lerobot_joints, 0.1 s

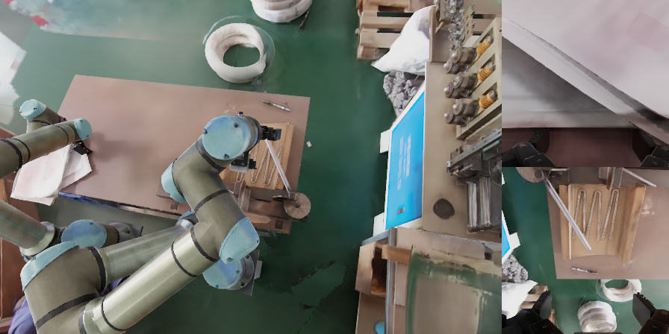R joints 45 -128 112 -95 -69 -42, 372 -288 421, 48 2 -88, -3 100 1, 88. L joints 112 -73 124 -141 -91 74, 384 539 5, 0 0 -100, 78 62 -1, 87. Camera 40 -428 1130, 30 17 -94, 20 -97 -11
{"right_j1.pos": 44.9, "right_j2.pos": -127.7, "right_j3.pos": 111.6, "right_j4.pos": -94.9, "right_j5.pos": -69.4, "right_j6.pos": -41.6, "right_grip.pos": 100, "left_j1.pos": 112.3, "left_j2.pos": -72.5, "left_j3.pos": 123.7, "left_j4.pos": -141.0, "left_j5.pos": -90.6, "left_j6.pos": 74.4, "left_grip.pos": 100}

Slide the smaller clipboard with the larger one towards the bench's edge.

{"right_j1.pos": 44.9, "right_j2.pos": -127.7, "right_j3.pos": 111.6, "right_j4.pos": -94.9, "right_j5.pos": -69.4, "right_j6.pos": -41.6, "right_grip.pos": 100, "left_j1.pos": 112.8, "left_j2.pos": -72.2, "left_j3.pos": 123.4, "left_j4.pos": -141.0, "left_j5.pos": -90.6, "left_j6.pos": 74.4, "left_grip.pos": 100}
